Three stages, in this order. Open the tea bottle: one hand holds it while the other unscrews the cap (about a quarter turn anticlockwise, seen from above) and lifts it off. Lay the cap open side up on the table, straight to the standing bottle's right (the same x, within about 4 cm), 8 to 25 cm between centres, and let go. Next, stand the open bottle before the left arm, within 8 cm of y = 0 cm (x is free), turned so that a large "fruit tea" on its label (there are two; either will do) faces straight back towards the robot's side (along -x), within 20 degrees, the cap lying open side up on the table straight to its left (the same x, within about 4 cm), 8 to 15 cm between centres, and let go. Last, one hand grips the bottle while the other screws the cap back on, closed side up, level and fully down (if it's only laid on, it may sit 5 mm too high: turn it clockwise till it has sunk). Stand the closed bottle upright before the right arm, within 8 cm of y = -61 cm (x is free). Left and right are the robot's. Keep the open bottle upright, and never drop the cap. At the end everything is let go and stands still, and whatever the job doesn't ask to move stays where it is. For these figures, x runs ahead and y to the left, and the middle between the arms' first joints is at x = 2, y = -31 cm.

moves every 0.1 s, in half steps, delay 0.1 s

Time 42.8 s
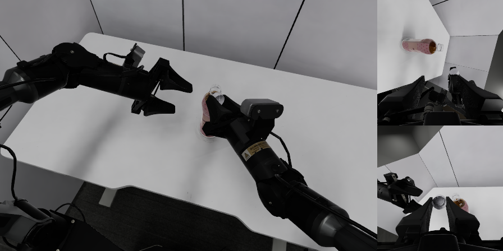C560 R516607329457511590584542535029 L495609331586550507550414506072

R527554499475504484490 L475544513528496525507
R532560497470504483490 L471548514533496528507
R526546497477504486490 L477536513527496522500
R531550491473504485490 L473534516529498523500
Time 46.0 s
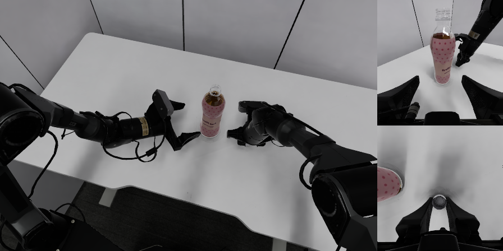C560 R546672336499597526600502496031 L502648341585537538541501409097

R505514495498502499522 L510484499502504491500
R504514493 L510484499502504493500
R504514493 L508486500502504493500
R504516493 L508486500502504493500
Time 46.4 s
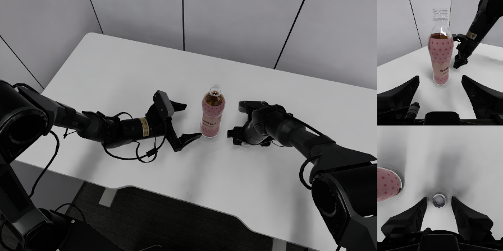C560 R546672336499597526600502496055 L502648340586536537539501408097

R504514493 L508486500500502494500
R504498493 L508486500500502494500
R504482491 L508486500500502494500
R517458479 L508486500502502493500
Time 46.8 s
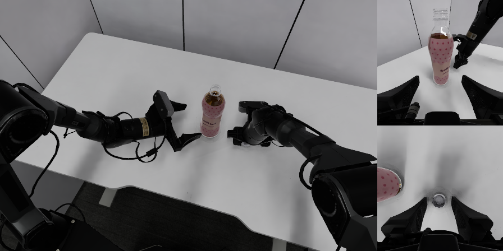C560 R546671336499597526600502496055 L502649341586536537539501408097

R525438472 L508486500502502493500
R524448475 L508486500502502493500
R524462468 L506486500502502493500
R525472464494500500500 L506486500502502493500
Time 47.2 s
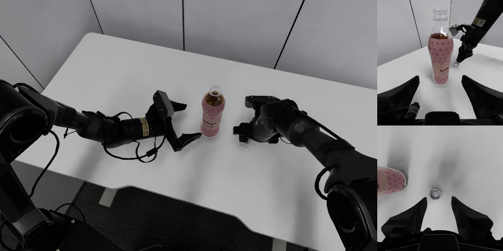C560 R549662334500596527600501496055 L502648340586536537539501408097

R525476464494500500500 L506486500501502496500
R522478469 L508488500
R517482472 L508488500
R514486475 L506486500503502495500
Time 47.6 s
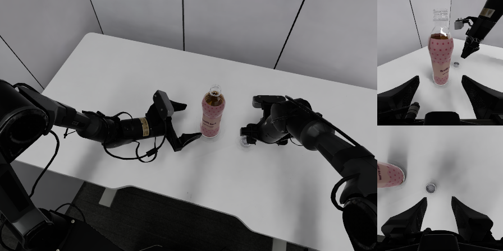C560 R553657330500596527600501497055 L502648341586535537539501408097

R511490478 L506488500503502495500
R511492480 L506488500
R511492480 L506486500500502494500
R511492480 L506486500500502494500
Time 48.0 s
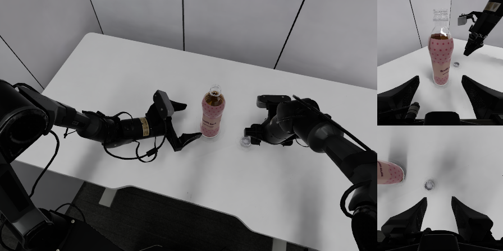C560 R555654329500596527600501497055 L502648341586535537539501408097

R507494481 L506488500501502496500
R504500484 L508488498503502495500
R503504487 L508486498503502495500
R503504489 L506486500503502495500
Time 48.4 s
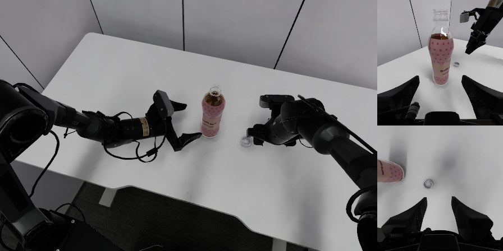C560 R556653328500596527600501497055 L502648341586535537539500408097

R501504489 L506488500
R501504489 L506486500501502496500
R501504489 L506486500501502496500
R501504489 L506488500503502495500
R501504489 L506486500503502495500
R501504489 L506486500503502495500
R502504491 L506486500500502494500
R500502494 L506486500500502494500
L506486500503502495500
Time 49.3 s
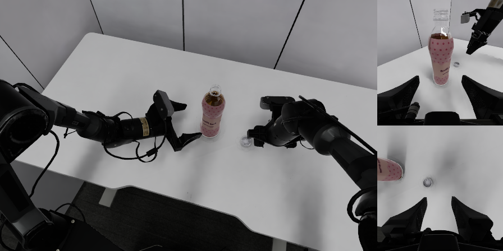C560 R556653326500597525600501496055 L502648341586536537539500408097

L506486500503502495500
L506486500503502495500
L506486500503502495500
L506486500503502495500
L506486500503502495500
L506486500502502493500
L506486500502502493500
L506488500
L506490498
L506490498
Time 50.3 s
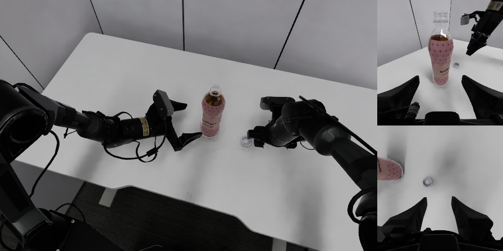C560 R556653326500597525600501496055 L503648341586535537539500408097

L506492498
L504492499
L504492501
L514494504
L523498508
L544504517
L560512523
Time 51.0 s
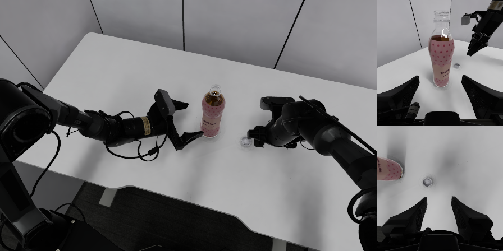C560 R556653326500597525600501496055 L504648342587534537539500408097

L570516526
L572518528
L558514521
L544510515
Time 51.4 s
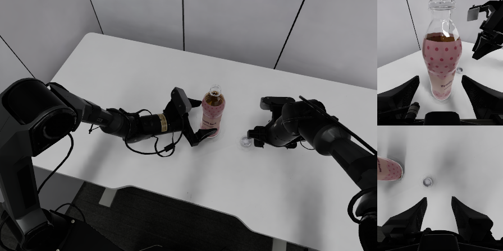C560 R556653326500597525600501496055 L515652346587533537539500408097

L525504508
L515500502
L508496500499502498460
L508496498499502498460
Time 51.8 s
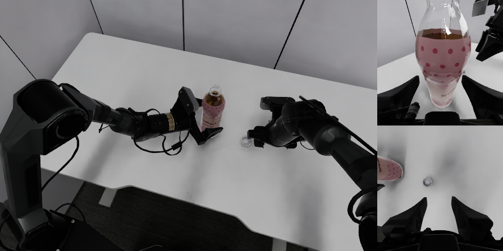C560 R556653326500597525600501496055 L518653348587534537539501408090

L506494498499502498460
L505496496499502498460
L504496499499502498460
L504496499499502498460
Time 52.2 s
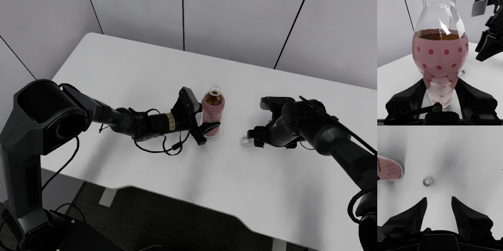C560 R556653326500597525600501496055 L519653348587534537539501408058

L504496499499502498460
R507488496504502501500 L506478500501500496490
R512474490511500501500 L509462502502500493490
R528446482524500504500 L501434510506502490490
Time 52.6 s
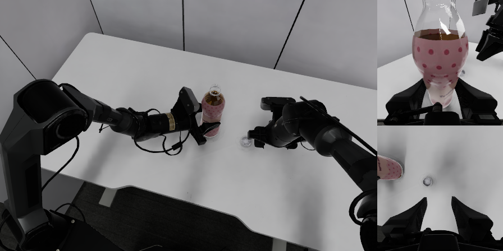C560 R556653325500597525600501496055 L519653348587534536538501408058

R539422477535498505500 L495404520508500485490
R542414478539498506500 L478404531510502485490
R538416481537496506500 L460402544513500480490
R534426482535496505500 L455406546512502478490
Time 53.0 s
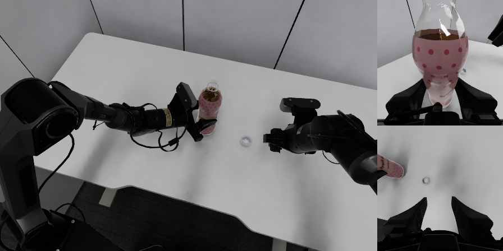C560 R562641320497591541600505496055 L515651350585537537539501408058

R533430483532496503500 L450418545513502480490
R533430483532498503500 L450424543511504480490
R533430485532498503500 L445428542512504482490
R523448492525498501500 L466428528514506482490
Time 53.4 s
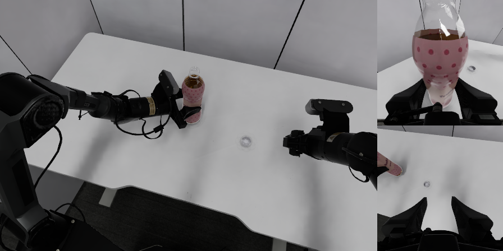C560 R568629315493583555600509498055 L503649359584537539542501409058

R525448491525498501500 L467426530514506482490
R528442488528498503500 L462426535514506482490
R534432482530498504500 L454428542514506482490
R524446489523498502500 L468426536514504482490
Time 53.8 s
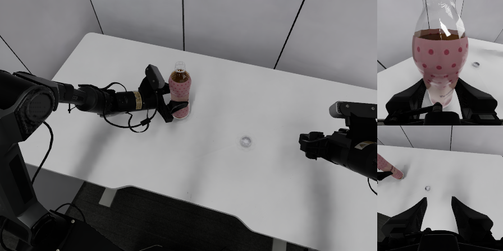C560 R572620312491574567599512500055 L493649364584538539542501409058

R522452488521496500500 L465430539514504482490
R524452483521498502500 L459436540512506484490
R528444480525498501500 L452440544512506484490
R519456486519498503500 L466442534510506485490
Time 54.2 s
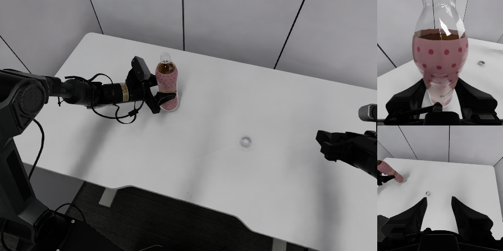C560 R577611310489564576599514502055 L484648371584536541543502410058

R512466490515496502500 L463444537511504487490
R510474493511496501500 L457444539511506487490
R510474493511498501500 L450444543511506487490
R507480496508498500500 L464444535511506487490
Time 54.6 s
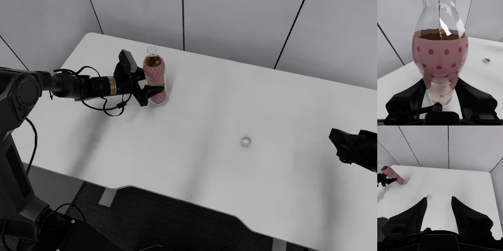C560 R579605308488557581599515504055 L474648377584536541544502410058

R504488499 L462452535511504487490
R502494501 L461458538511504489490
R502496501 L465460532511506489490
R502496501 L470470527509506489490
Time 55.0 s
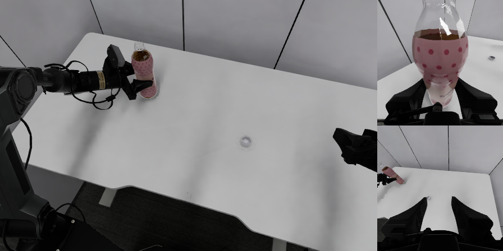C560 R580604307487555582599515505055 L465649383583536542545502410058

R502496501 L479476520507506490490
R502496501 L490476515507506490490
R502496501 L500474508506506490490
R503496503 L505472505506506490490
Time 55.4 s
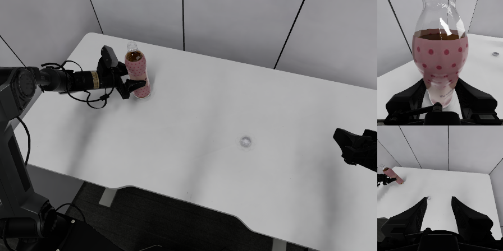C560 R580604307487555582599516505055 L459653386583536542545501410058

R501496504 L507476502504504493490
R501496502 L507482502504504493490
R501496504 L506486500502504493490
R501496504 L506490500503504495490
